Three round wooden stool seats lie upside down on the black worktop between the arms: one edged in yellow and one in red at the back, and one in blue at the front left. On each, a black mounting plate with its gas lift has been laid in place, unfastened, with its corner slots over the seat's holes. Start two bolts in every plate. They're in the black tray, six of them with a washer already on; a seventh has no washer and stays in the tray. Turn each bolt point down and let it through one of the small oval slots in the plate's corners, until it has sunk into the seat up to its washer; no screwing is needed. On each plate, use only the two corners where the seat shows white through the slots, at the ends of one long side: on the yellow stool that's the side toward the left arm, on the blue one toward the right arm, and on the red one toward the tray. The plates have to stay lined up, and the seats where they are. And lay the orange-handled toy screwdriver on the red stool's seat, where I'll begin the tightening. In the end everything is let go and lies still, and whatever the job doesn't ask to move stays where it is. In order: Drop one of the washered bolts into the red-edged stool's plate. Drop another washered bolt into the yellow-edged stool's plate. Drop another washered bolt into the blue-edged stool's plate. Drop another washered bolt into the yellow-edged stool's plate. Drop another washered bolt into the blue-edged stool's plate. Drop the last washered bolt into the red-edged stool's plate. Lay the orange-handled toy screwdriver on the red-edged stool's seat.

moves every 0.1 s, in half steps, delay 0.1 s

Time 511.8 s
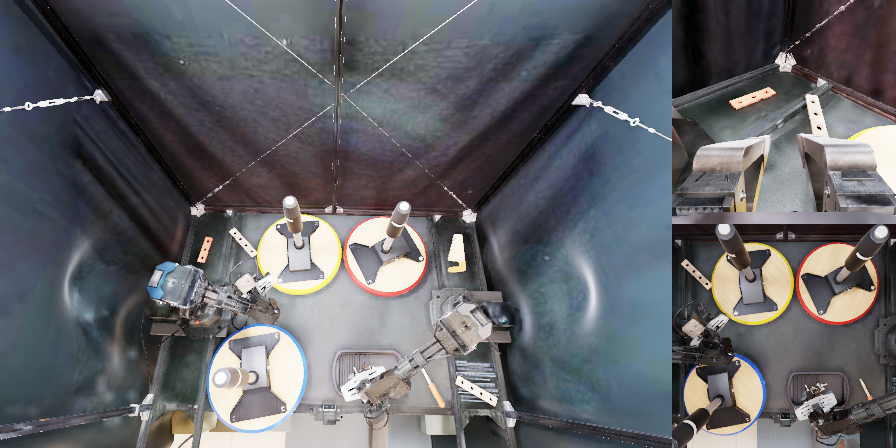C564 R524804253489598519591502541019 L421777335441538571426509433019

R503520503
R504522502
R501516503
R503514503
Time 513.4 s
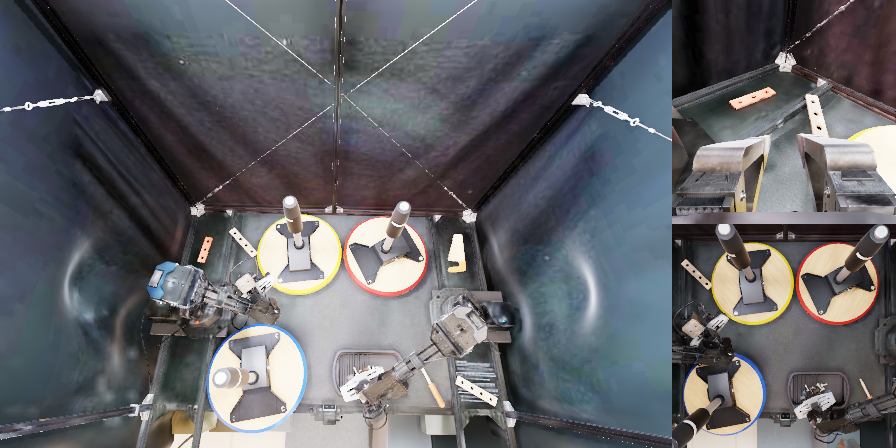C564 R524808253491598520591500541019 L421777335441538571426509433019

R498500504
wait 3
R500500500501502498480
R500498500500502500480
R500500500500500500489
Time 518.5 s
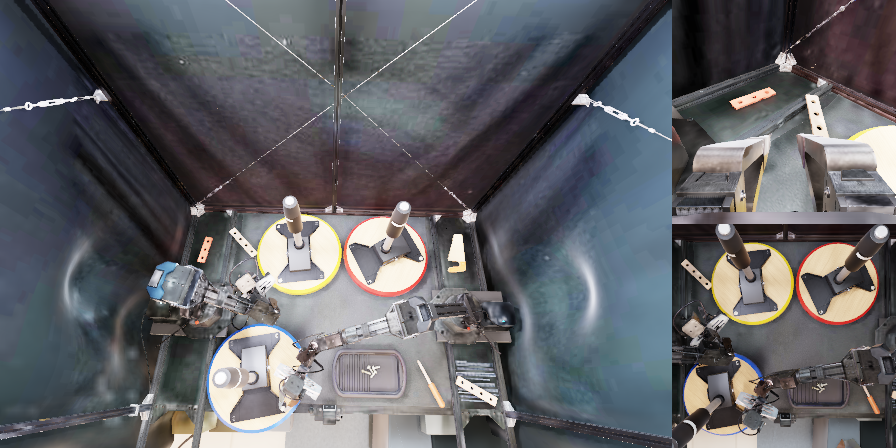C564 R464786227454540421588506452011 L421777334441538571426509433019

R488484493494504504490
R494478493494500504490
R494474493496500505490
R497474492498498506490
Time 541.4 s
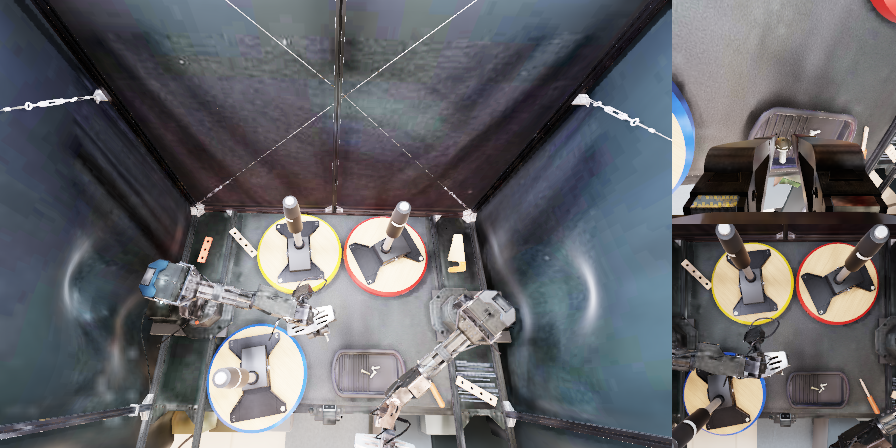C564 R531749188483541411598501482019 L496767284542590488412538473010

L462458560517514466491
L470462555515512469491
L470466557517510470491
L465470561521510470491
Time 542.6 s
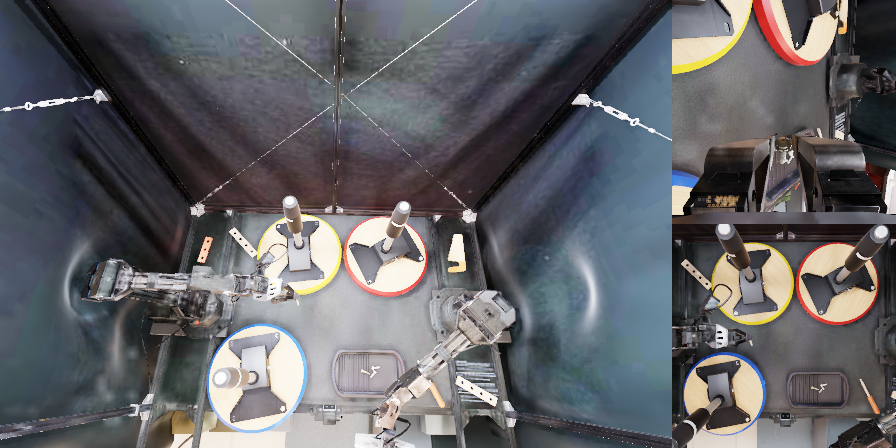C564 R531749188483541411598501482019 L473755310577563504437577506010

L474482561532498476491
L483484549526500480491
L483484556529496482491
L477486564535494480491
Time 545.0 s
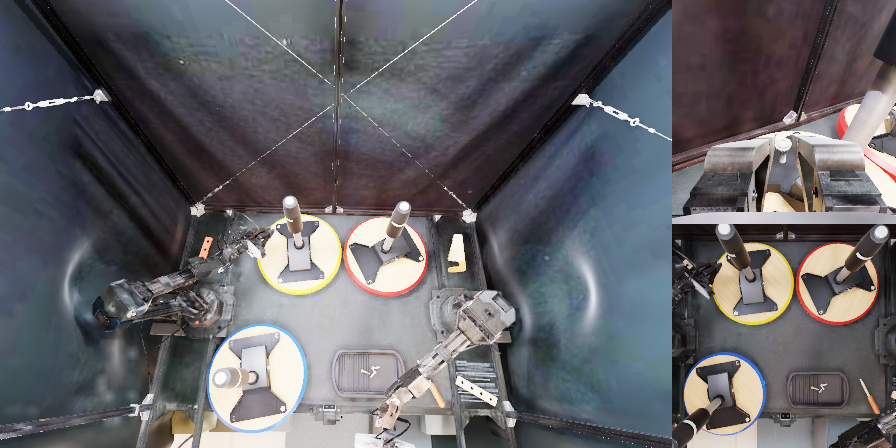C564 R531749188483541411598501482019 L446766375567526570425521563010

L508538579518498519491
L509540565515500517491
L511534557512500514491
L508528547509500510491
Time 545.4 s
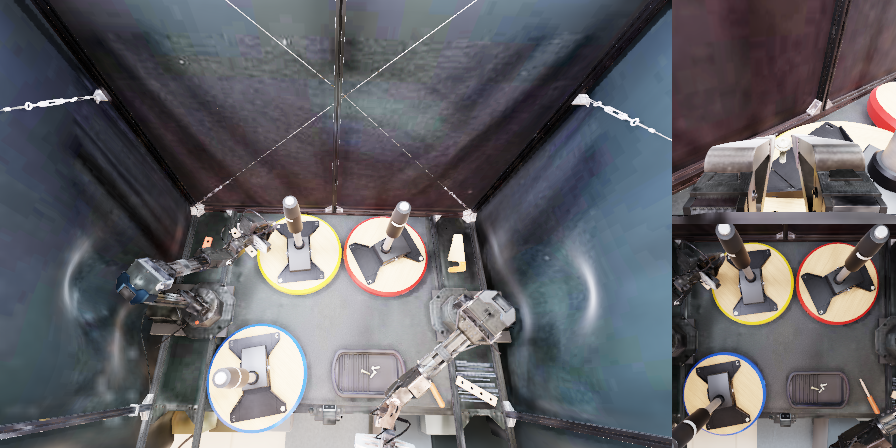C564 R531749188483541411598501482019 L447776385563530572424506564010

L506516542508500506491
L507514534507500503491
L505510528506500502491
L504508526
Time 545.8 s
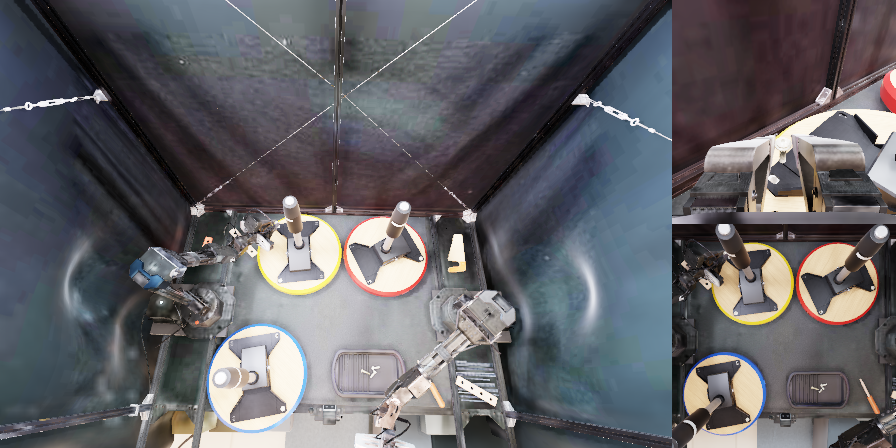C564 R531749188483541411598501482019 L447782388562533572424501565010

L503506523504500502491
L503504523
L506504522506500502491
L505504524
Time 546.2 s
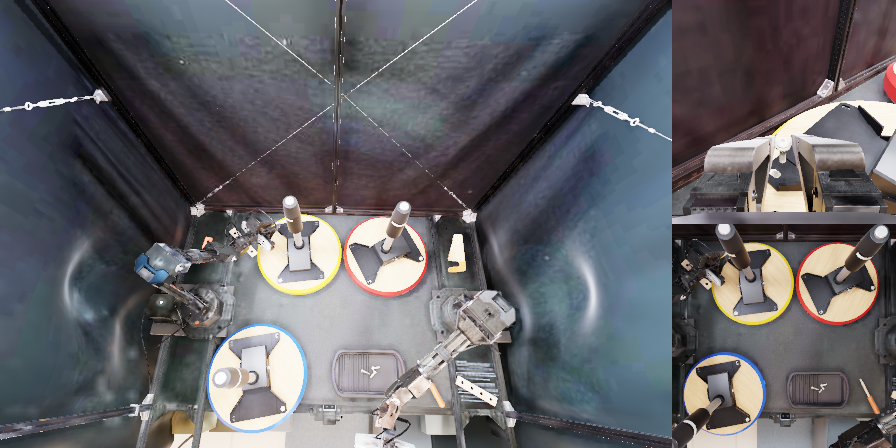C564 R531749188483541411598501482019 L447785389561535571424500565010

L504502521
L504494521
L505490519
L502488520
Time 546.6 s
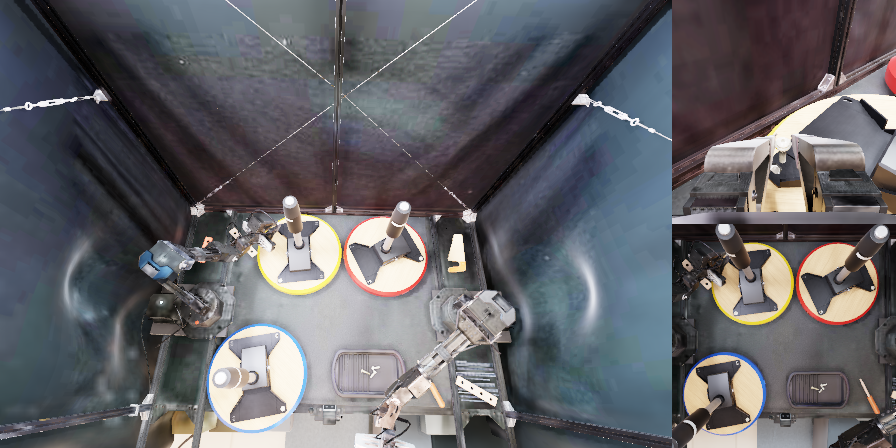C564 R531749188483541411598501482019 L448787389561535571425499566010

L503488519
L503490519
L503492514
L500494511
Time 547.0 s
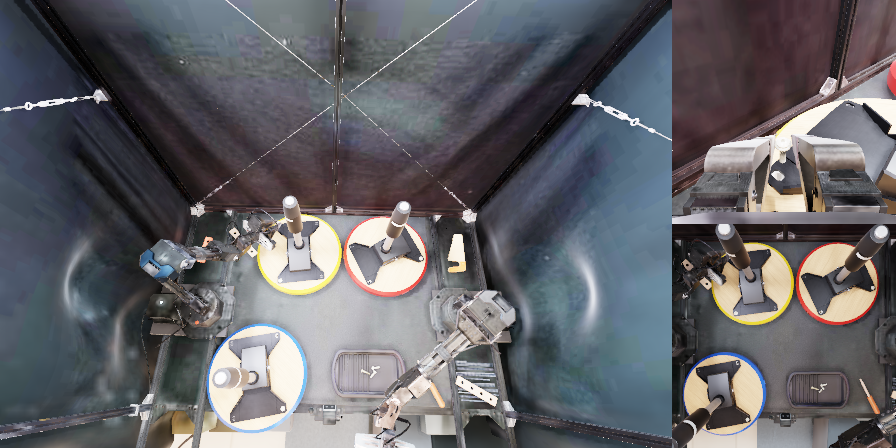C564 R531749188483541411598501482019 L448786391561534571424499565010

L500498504
hold
hold
hold
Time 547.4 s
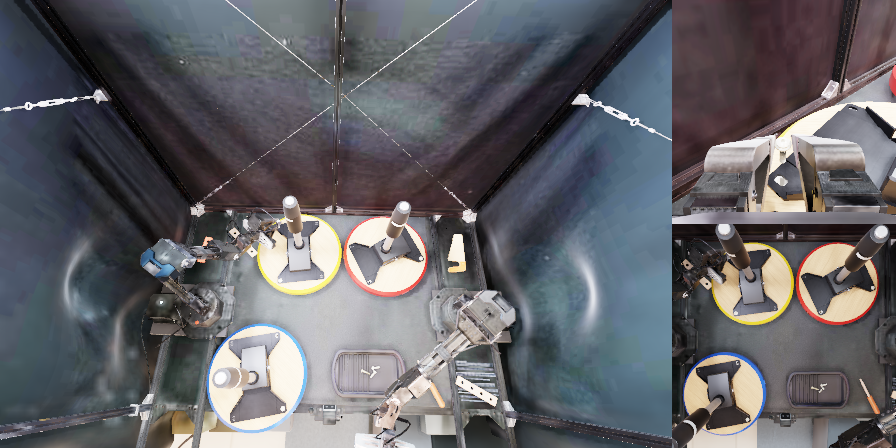C564 R531749188483541411598501482019 L448785392561533572424499565010

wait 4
L497502501497498503491
L496504500
L496508500496498505491
L496510498
L498508499
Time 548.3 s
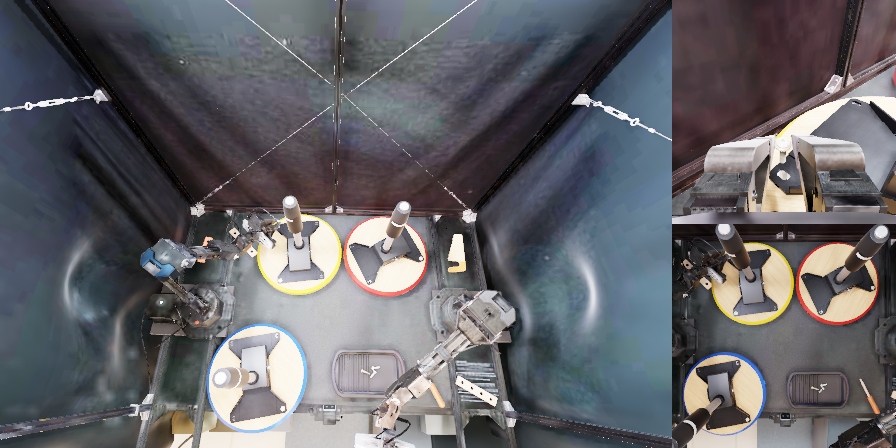C564 R531749188483541411598501482019 L447787392560536572423498564010

L499510497497500503491
L499510497
L500510496
L501504498
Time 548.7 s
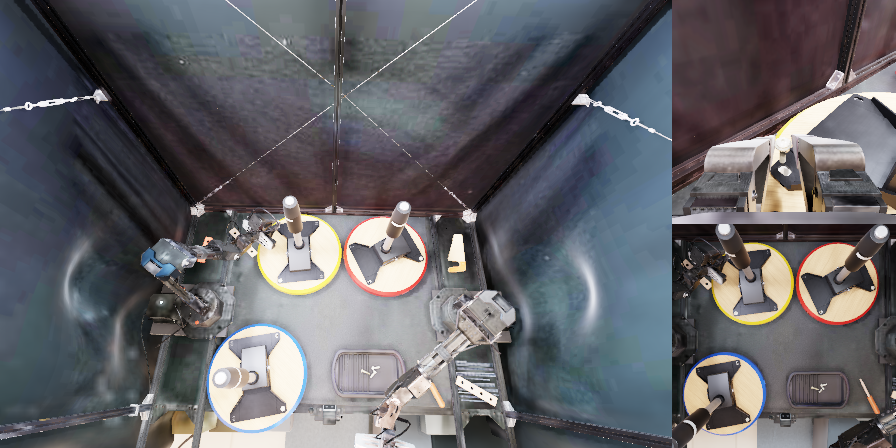C564 R531749188483541411598501482019 L447788392559537572423498564010

hold
L503504497
L501504498
L501504498
hold
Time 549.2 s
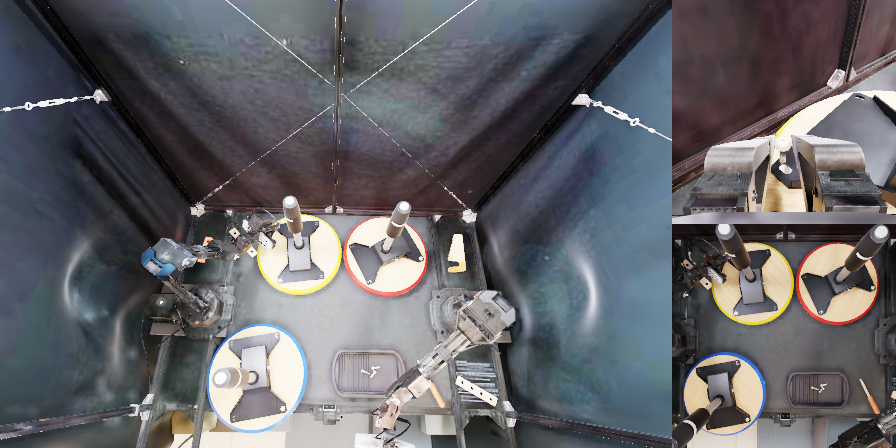C564 R531749188483541411598501482019 L447788392559537572423498564010

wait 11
L501500498
L500502500
L500506500
L501506498
L501506498
L501508498
L501508498
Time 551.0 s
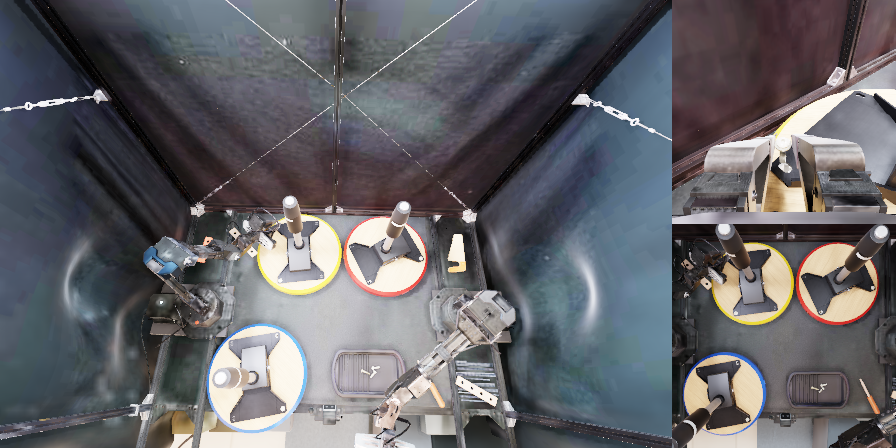C564 R531749188483541411598501482019 L447790392559537572423498564010

L501508498499502502491
L500510496
L497512497497500503491
L499510497
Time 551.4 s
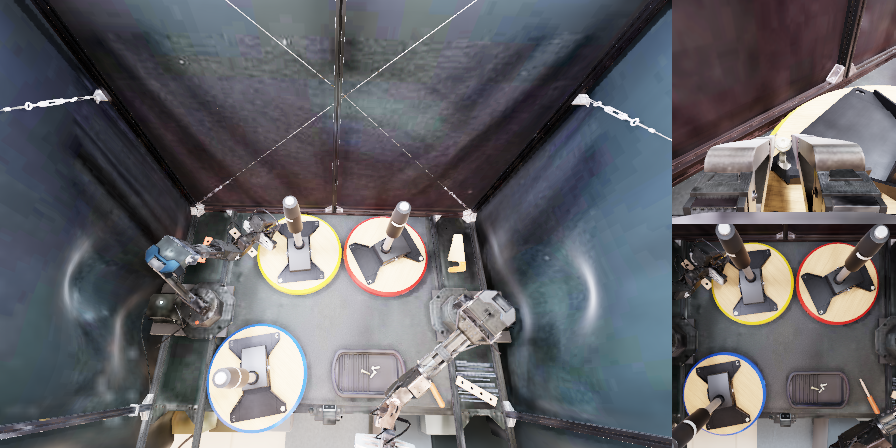C564 R531749188483541411598501482019 L447791392559538571423498564010

L499510497
L499508497
L499508497
L499508497
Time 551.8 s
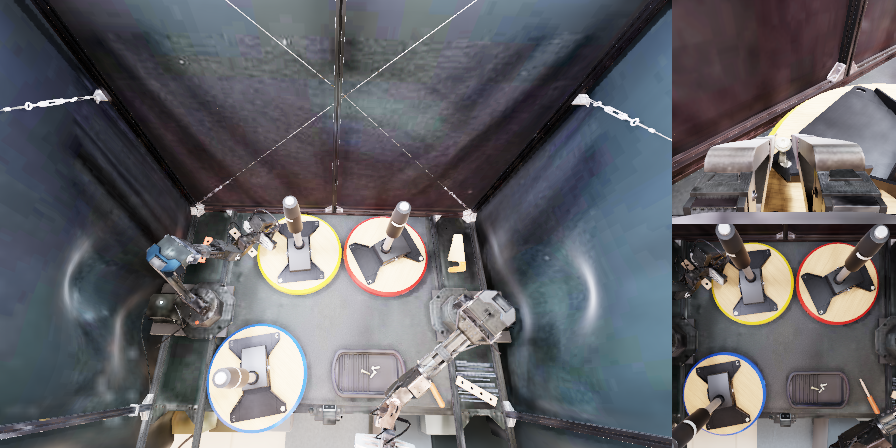C564 R531749188483541411598501482019 L447791392559538571423498564010

L497508497
L497508497
L497508497
L497508497
L497508497
L497506497
L497506497
L498504499
L499504497
L499504497
L499506497
L498504499
hold
L499504497
hold
L499504497
hold
L499504497
L499504497
L497504497
L499504497
hold
hold
L499504497
hold
L499504497
hold
L496504498
L499504497
L499504497
hold
hold
L499504497
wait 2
L500492500501500498491
L501478503503500497491
L501472503
L503468503507500494491
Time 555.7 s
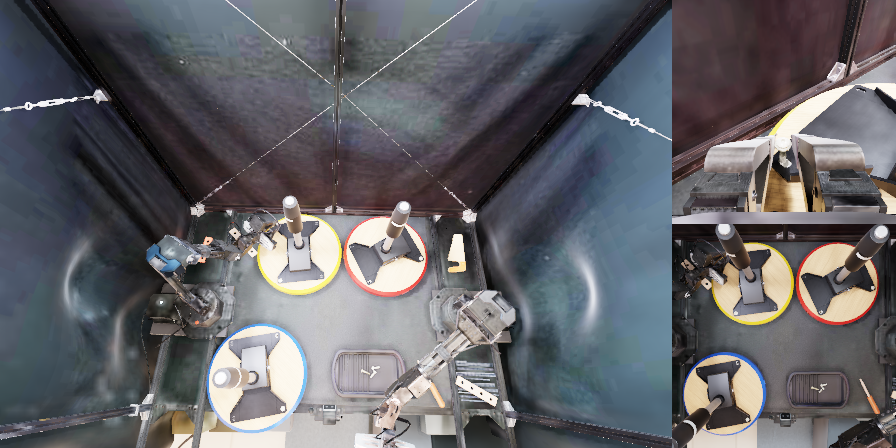C564 R531749188483541411598501482019 L447791392559539571423498564010

L505470504507500494491
L505472504507500494491
L502476505507500494491
L504476506507500494491
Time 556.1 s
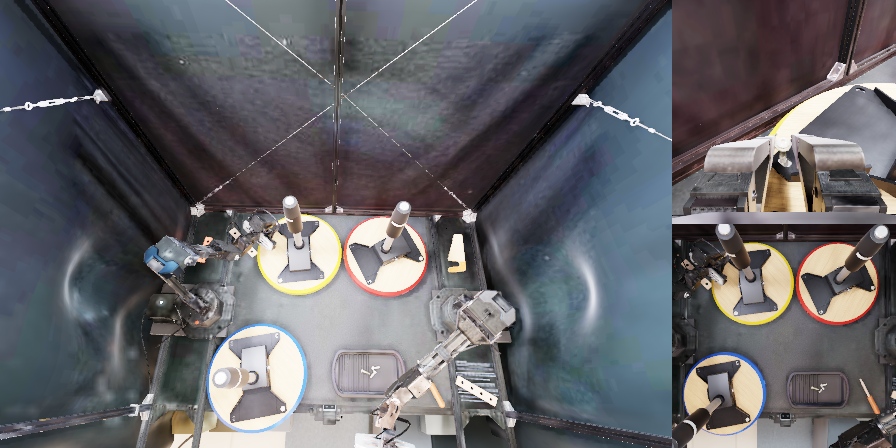C564 R531749188483541411598501482019 L447791391558539571423498564010

L504476506507500494491
L505478504504500495491
L503480503504500495491
L503486503
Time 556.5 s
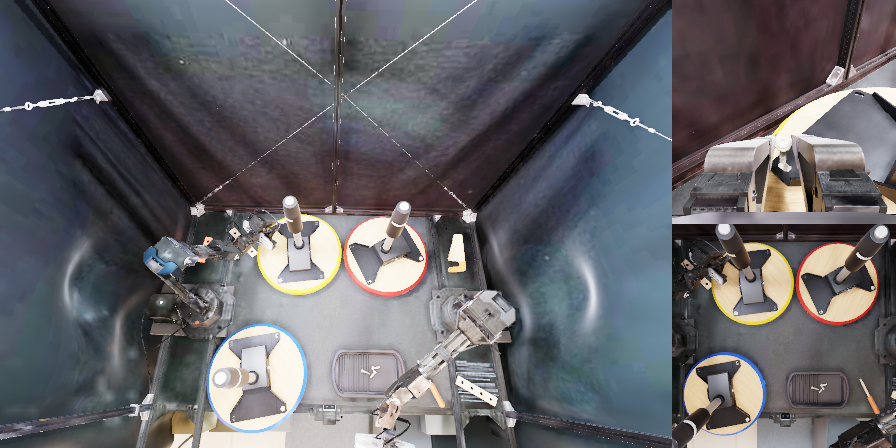C564 R531749188483541411598501482019 L447789392559537572423498564010

L503492503
L499496502
L501496503
hold
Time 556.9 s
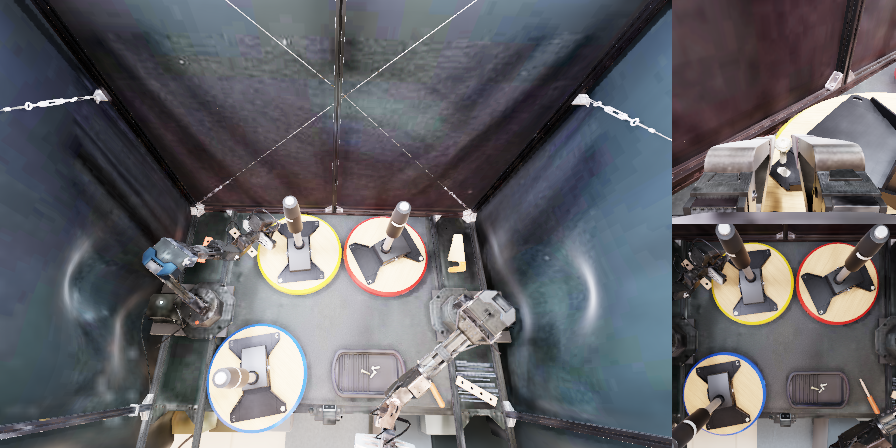C564 R531749188483541411598501482019 L447788392560536572424498565010

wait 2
L498502504
L498500504
L498504504500498500491
L498504504
L499510502
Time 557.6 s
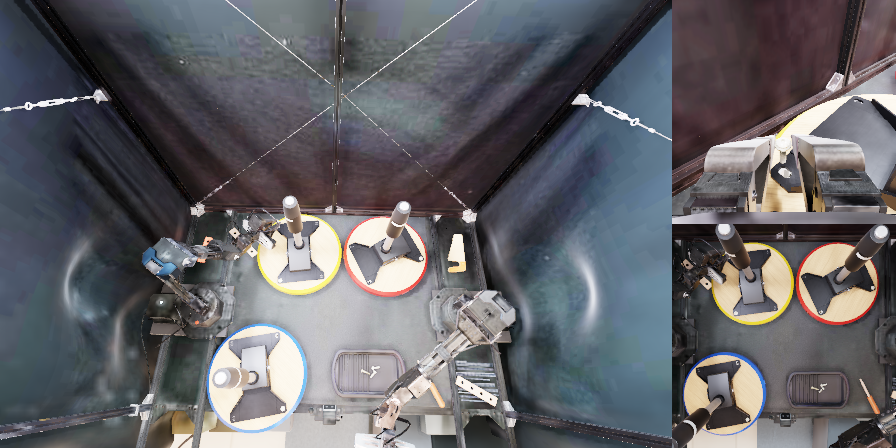C564 R531749188483541411598501482019 L447787392560535572423498564010

L500514500498500504491
L498514499
L499516497497500503491
L501516498
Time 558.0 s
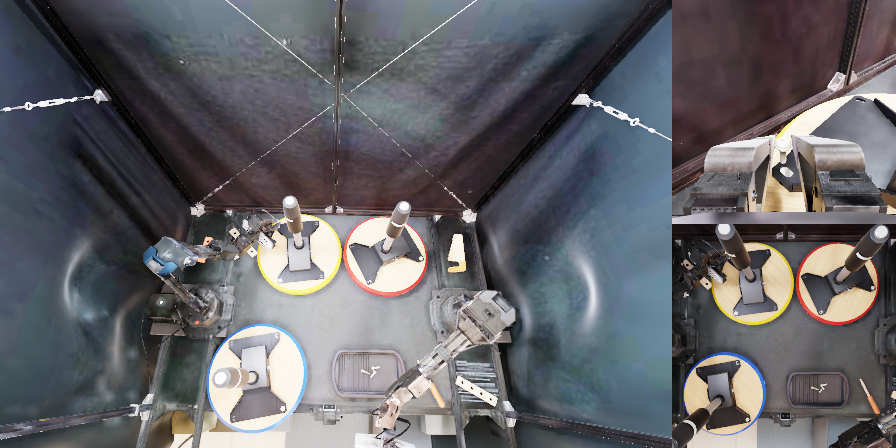C564 R531749188483541411598501482019 L447788392559535572423498564010

L501516498
L501516498497500503491
L499516497
L500516496497500503491
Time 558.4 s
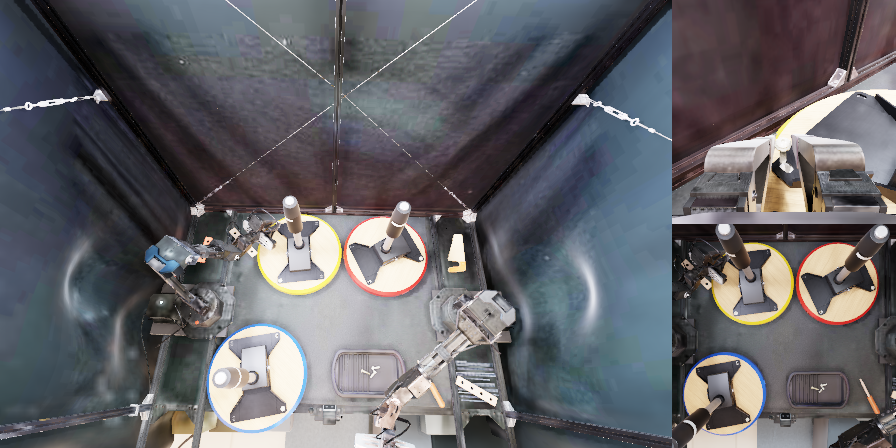C564 R531749188483541411598501482019 L447790392559536572423498564010

L502516496
L500516496
L502514494
L502514494
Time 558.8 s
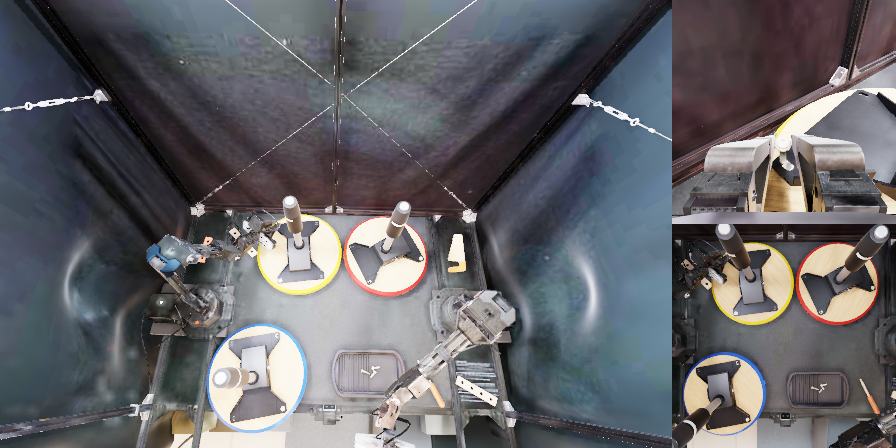C564 R531749188483541411598501482019 L446790392559536572423499563010

L502512496
L500514496496502505491
L500514496496502505491
L500512496
L500510496
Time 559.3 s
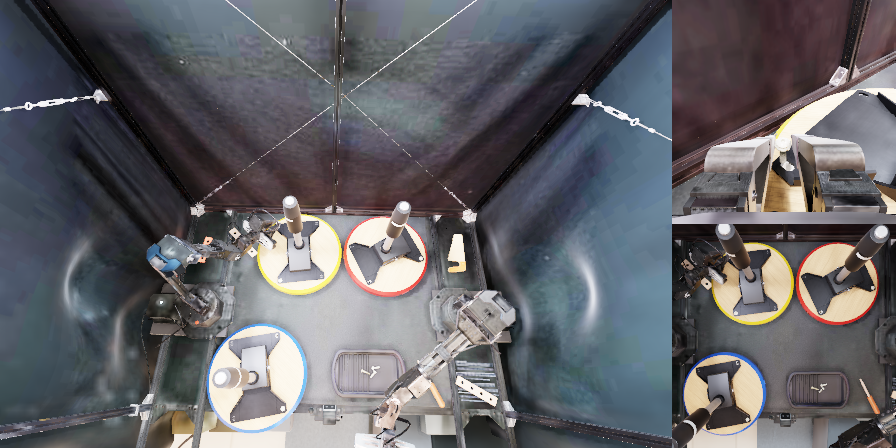C564 R531749188483541411598501482019 L447790393559536572423499563010

L500510496
L500512496
L500510496
L498512495
L500512496
L499498497499500502491
L501484498503500499491
L500480500505500498491
L502476501506500496491
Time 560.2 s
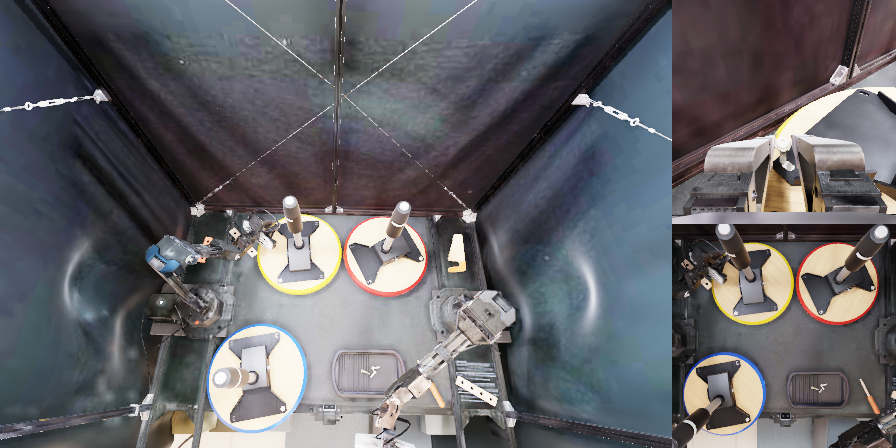C564 R531749188483541411598501482019 L446790393558537572423498563010

L502478501506500496491
L502484501
L503488499
L503488499
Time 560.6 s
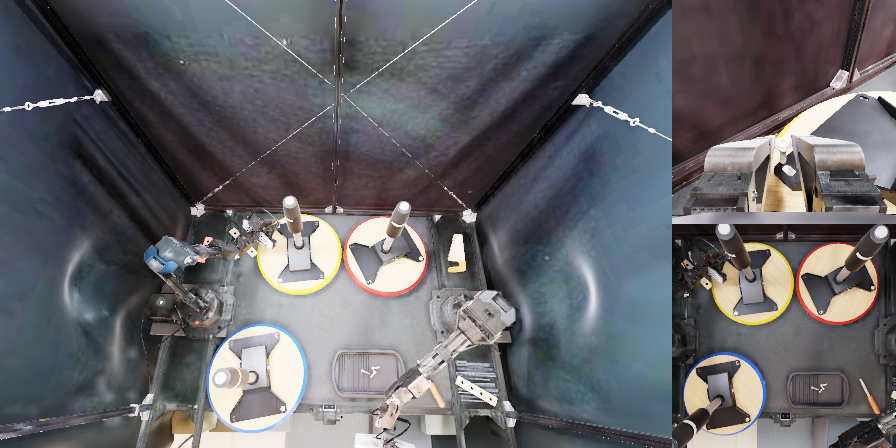C564 R531749188483541411598501482019 L446789393558536573422498563010

L503488499
L503488497
L501490498
L500496496
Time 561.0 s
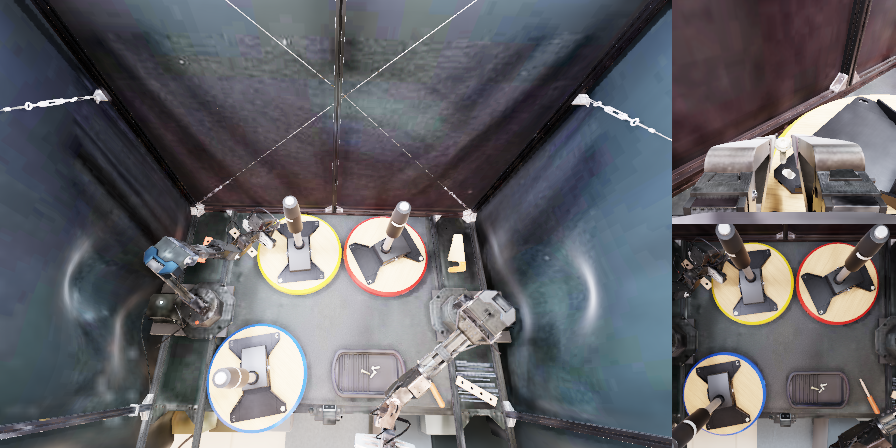C564 R531749188483541411598501482019 L447788393558535573422498563010

hold
hold
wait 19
L497486497503504497491
L496472494509510495491
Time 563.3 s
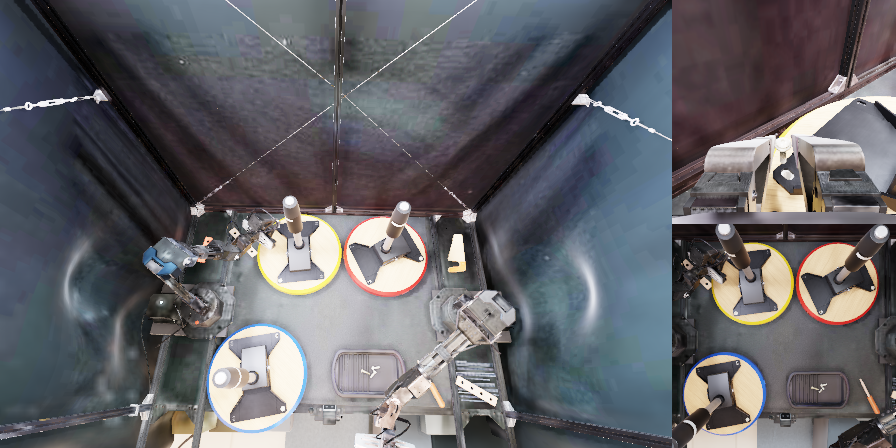C564 R531749188483541411598501482019 L447787392560534573423497564010

L487462486515518489491
L479456478520524484491
L474456474517530481491
L474462469512532481491
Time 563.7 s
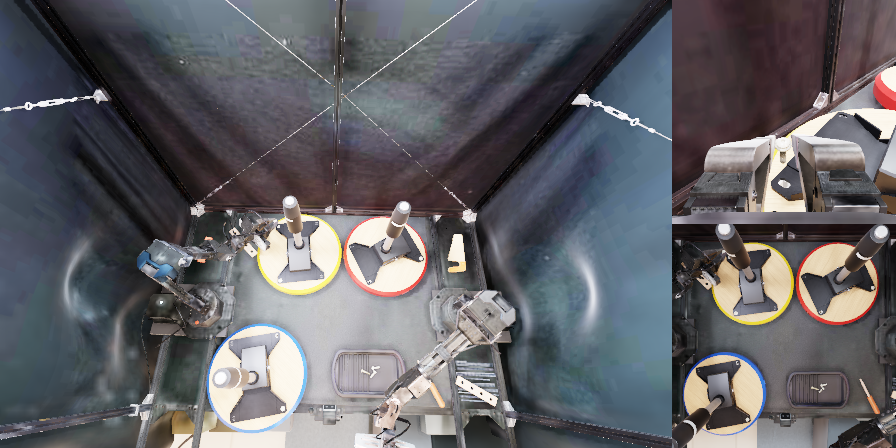C564 R531749188483541411598501482019 L445780389570523568431497572010

L475464468510534481491
L477466466508536482491
L478470469505536483491
L479468474505538483491
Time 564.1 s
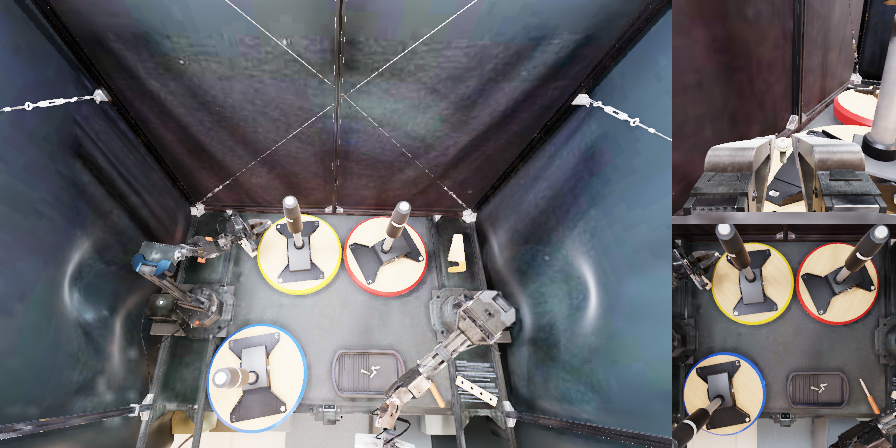C564 R531749188483541411598501482019 L441773383585509552448499585010

L483466484507530488491
L487466490510524491491
L494480498506512496491
L496490505
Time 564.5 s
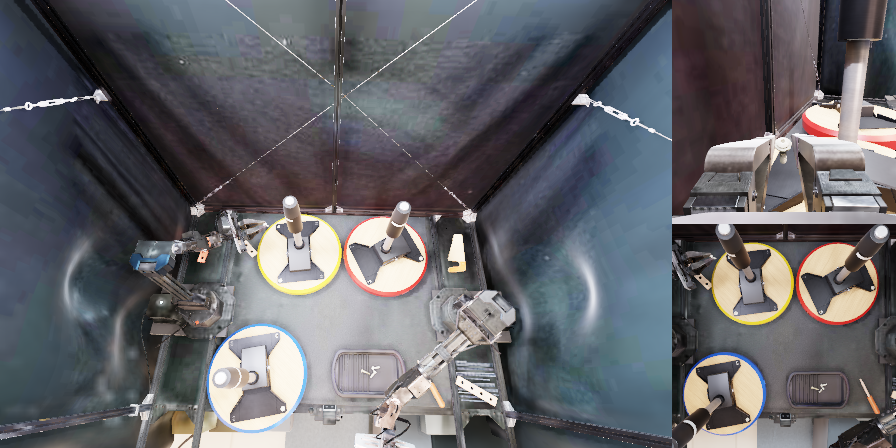C564 R531749188483541411598501482019 L439767379593501536464499593010

L497496507
L496496509
L496496509
L496498509
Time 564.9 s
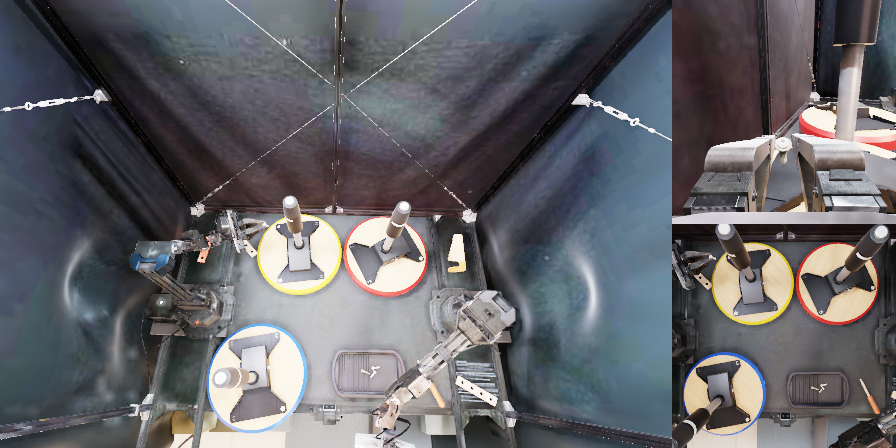C564 R531749188483541411598501482019 L439766379594500535465498594010

L498498506
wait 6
L500500500
L500498500
L512500514498496506491
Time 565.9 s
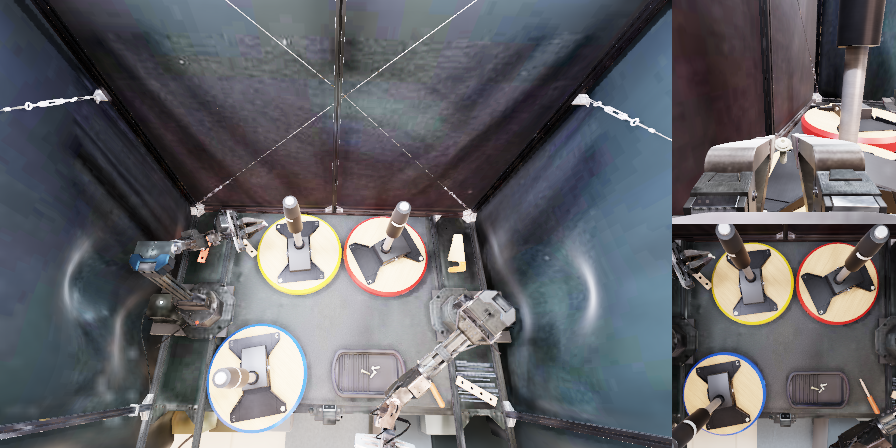C564 R531749188483541411598501482019 L438766380593500536464499593010

L522502529495488511491
L532516533490482518491
L535530530489480521491
L529544530488476523491
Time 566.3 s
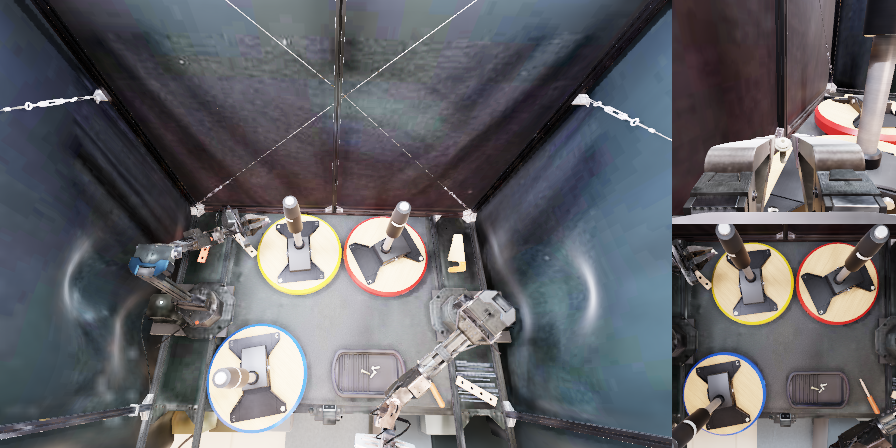C564 R531749188483541411598501482019 L442769385589511545455500589010

R497502501 L525548528488474523491
L521548522489476521491
L517544516490482518491
L514538513492486514491
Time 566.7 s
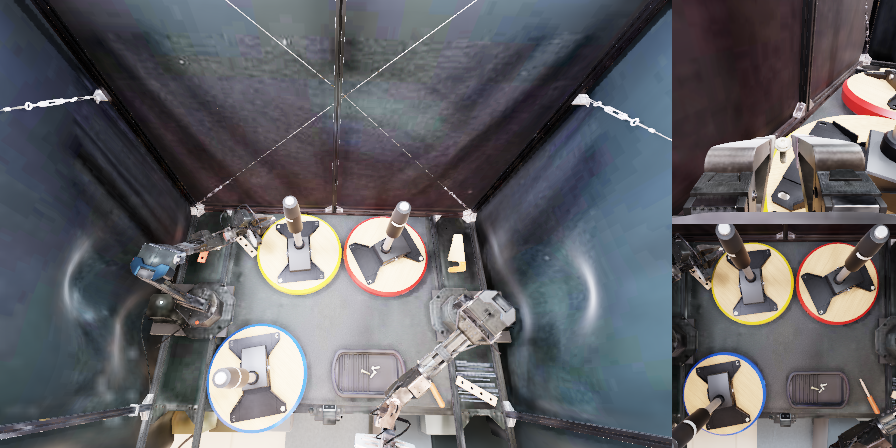C564 R531749188483541411598501482019 L445776390580524555443499582010

L511530511493490510491
L511528505494494508491
L507524503498496506491
L509522499498498506491
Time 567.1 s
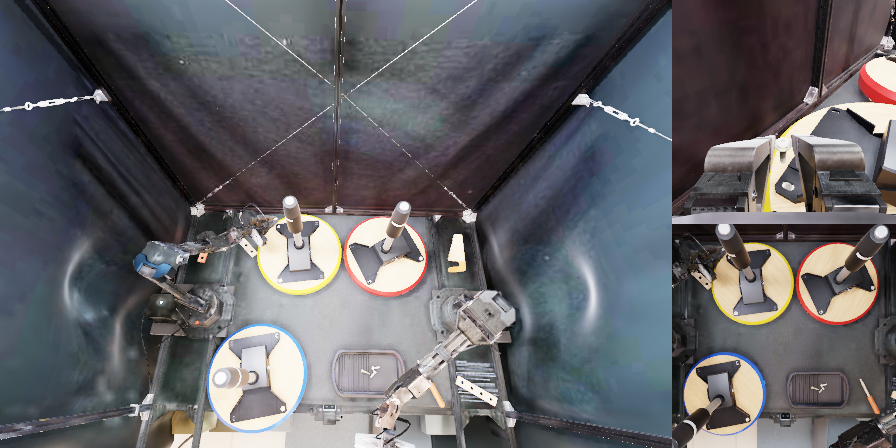C564 R531749188483541411598501482019 L446781392574531560438499578010

L509520499
L509520499498498504491
L509518499
L512514498498500504491
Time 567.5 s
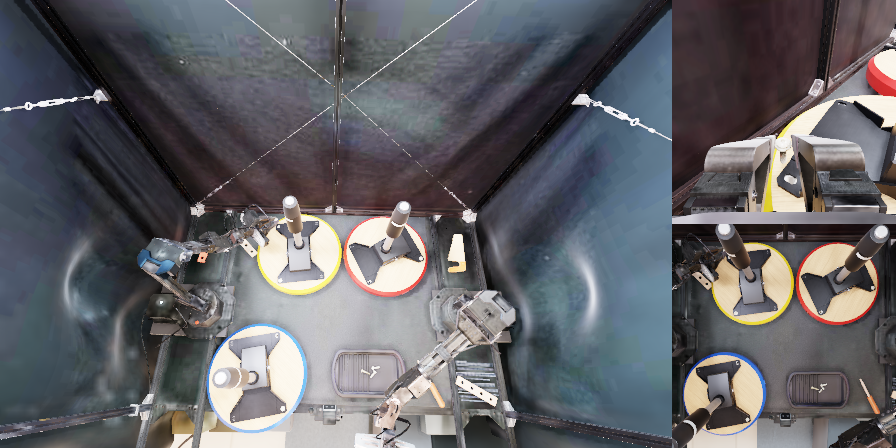C564 R531749188483541411598501482019 L446785393572533561435498576010

L510506496
L508504497
L508502497
L509502495
